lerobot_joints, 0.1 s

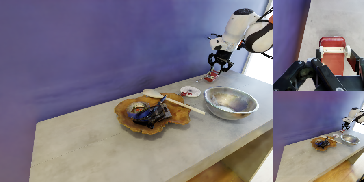R joints -10 36 2 -116 -48 166 -61, 636 -68 57, 26 -18 -95, -96 -17 -23, 49. Camera 166 753 424, 74 -42 -52, -51 -86 -3
{"j1.pos": -9.7, "j2.pos": 36.1, "j3.pos": 1.8, "j4.pos": -116.5, "j5.pos": -48.1, "j6.pos": 166.0, "j7.pos": -60.7, "grip.pos": 56}

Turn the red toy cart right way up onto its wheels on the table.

{"j1.pos": -1.8, "j2.pos": 26.5, "j3.pos": -3.5, "j4.pos": -122.7, "j5.pos": -53.6, "j6.pos": 160.2, "j7.pos": -52.0, "grip.pos": 9}
